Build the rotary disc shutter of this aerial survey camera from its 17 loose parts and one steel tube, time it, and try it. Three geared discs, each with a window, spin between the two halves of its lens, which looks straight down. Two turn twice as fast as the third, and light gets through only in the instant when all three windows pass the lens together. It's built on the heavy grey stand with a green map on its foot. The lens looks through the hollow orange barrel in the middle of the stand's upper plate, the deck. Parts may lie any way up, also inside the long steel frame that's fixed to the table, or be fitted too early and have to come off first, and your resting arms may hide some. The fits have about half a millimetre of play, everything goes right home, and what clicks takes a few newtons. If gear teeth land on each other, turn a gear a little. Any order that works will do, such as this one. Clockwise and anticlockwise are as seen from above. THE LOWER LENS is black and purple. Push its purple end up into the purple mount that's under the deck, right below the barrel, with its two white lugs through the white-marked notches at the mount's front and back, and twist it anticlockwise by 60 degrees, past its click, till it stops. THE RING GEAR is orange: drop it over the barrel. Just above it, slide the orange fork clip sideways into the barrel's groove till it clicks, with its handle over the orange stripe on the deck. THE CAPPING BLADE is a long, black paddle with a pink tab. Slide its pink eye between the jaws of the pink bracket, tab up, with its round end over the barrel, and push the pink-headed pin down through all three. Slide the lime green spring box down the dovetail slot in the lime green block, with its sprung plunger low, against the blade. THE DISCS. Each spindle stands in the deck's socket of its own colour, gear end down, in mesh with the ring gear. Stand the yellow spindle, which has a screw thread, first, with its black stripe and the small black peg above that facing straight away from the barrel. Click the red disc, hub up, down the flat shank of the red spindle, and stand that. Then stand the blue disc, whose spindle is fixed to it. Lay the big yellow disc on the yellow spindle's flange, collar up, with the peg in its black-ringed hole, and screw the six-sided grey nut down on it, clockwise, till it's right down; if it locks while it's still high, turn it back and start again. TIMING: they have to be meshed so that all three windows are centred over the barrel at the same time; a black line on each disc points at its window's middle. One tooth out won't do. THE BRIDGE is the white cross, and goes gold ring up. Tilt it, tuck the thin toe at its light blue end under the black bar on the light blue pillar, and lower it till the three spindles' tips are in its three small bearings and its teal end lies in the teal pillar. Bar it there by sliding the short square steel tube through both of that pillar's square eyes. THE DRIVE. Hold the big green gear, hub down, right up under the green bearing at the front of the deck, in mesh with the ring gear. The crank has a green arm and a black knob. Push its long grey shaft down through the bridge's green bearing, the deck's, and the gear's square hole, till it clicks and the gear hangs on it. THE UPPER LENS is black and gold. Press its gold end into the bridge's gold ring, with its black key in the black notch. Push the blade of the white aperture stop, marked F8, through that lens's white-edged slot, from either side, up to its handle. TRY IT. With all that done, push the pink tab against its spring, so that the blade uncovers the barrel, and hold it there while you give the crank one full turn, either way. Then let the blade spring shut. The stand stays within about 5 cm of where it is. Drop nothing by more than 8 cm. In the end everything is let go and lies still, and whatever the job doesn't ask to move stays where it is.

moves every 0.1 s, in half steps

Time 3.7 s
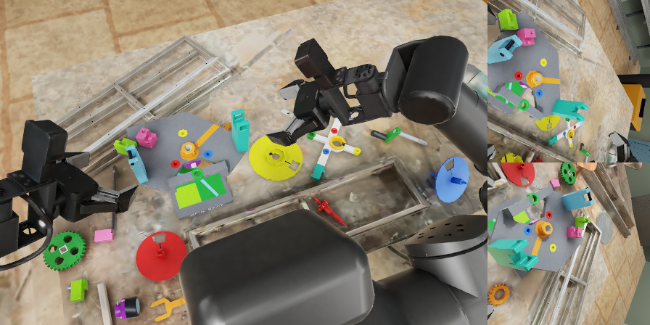C559 R509648366423561521526499596104e616636316 L444638328546558568583499445107e386635231

R513548554497504494495
R509530534498504495500
R507532531498502495500
R507544542497502494500
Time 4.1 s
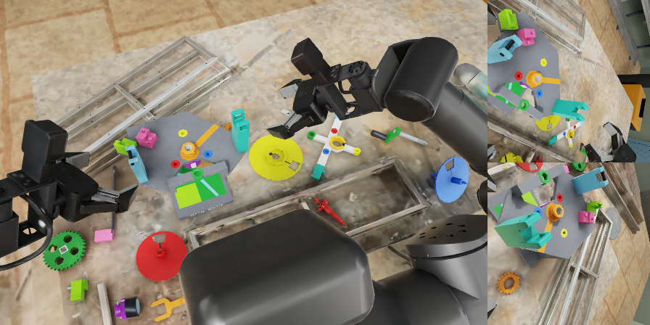C559 R511656374427564522528499596100e615636317 L444638328546558568583499445107e386635231

R509556548495504493500
R505534530
R501536528498504495492
R501550537497504492492
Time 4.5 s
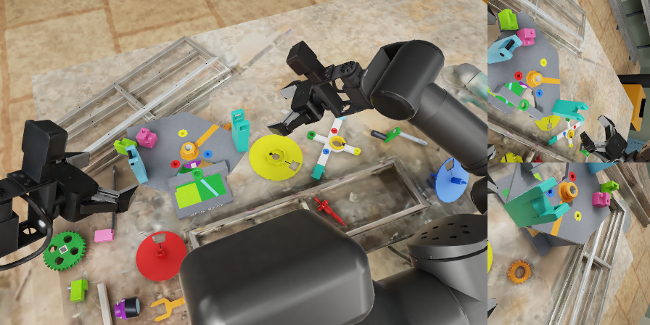C559 R513665382431568523531499595096e612638319 L444638328546558568583499445107e386635231

R499560538495504493494
R498538526496504495500
R494538524497504494500
R491550534497504492500
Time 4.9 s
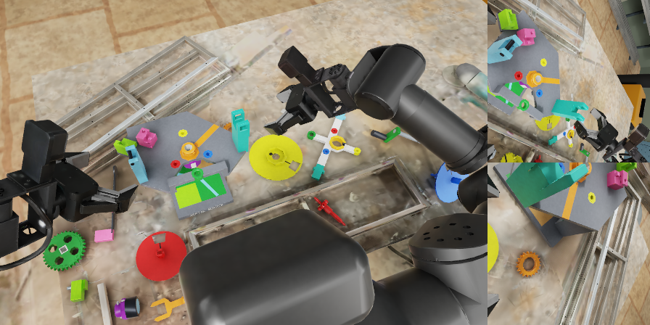C559 R512675388435572523533500594093e608640322 L444638328546558568583499445107e386635231

R489564535496504491500
R491540522497504494500
R485538519497504494492
R480548530497506489492
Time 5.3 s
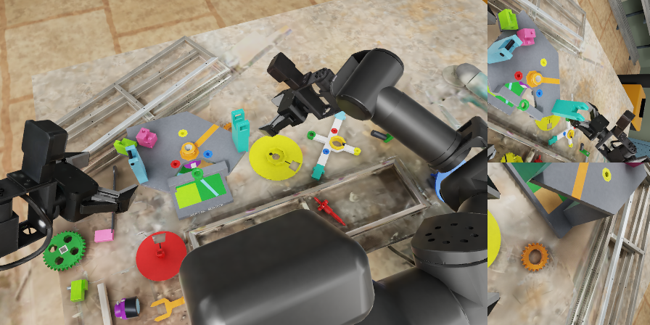C559 R510685394440577523536500593088e601643325 L444638328546558568583499445107e386635231

R474562532495506488495
R482536522497502494500
R476534519497504494500
R466542530498506490500
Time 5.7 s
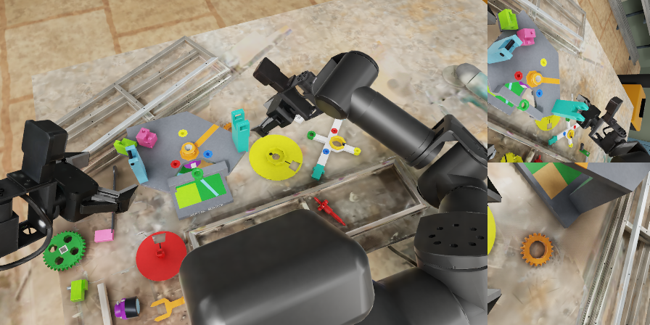C559 R505695399446581523539500592085e592645329 L444638328546558568583499445107e386635231

R459550526496504491500
R474532520497504494500
R476522517498504495500
R473520517498504495500
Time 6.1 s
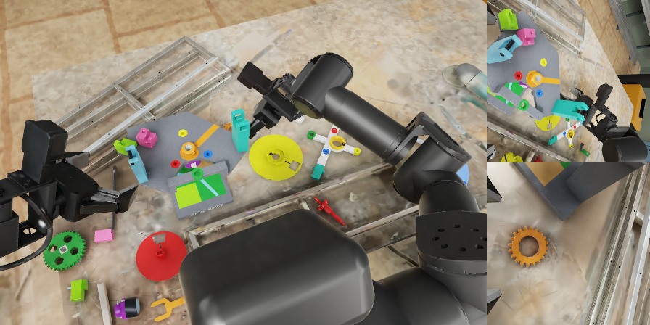C559 R499702403451584523542500591085e582646333 L444638328546558568583499445107e386635231

R473520513497502494500
R479514514498502495500
R485510512
R486508509499502497500
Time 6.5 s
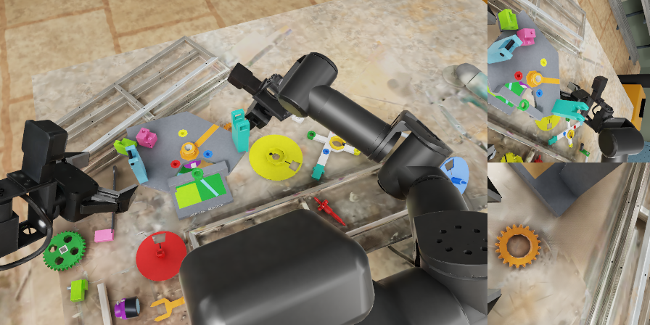C559 R495706405454586522543499590085e575646334 L444638328546558568583499445107e386635231

R489508508
R487506507499502497500
R489508508
R487506507
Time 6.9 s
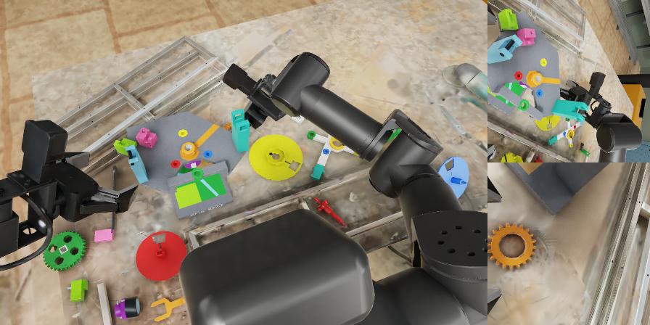C559 R493708406455587522543499590085e571646335 L444638328546558568583499445107e386635231

R495504506
R498500504
hold
R497498501
R497498501
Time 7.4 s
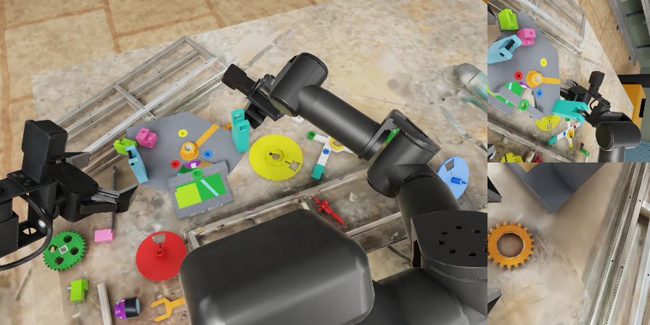C559 R493708406455587522543499590085e570646335 L444638328546558568583499445107e386635231

R499498502
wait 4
R491514504499492497500
R482528509499486497500
R487522504499490497500
